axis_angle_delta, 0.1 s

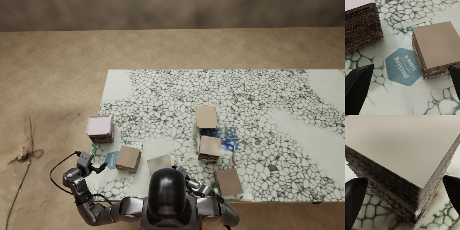R 186 13 74, 48 80 -35, 83 -55 -12, 82. L 230 343 151, 71 -40 -58, -46 -88 5, 82. Camera -119 -7 1107, 53 0 -85, 0 -100 0

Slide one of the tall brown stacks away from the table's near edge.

right position: 3.2 2.1 -2.3; rotation: -0.24 0.30 -0.92 12.1
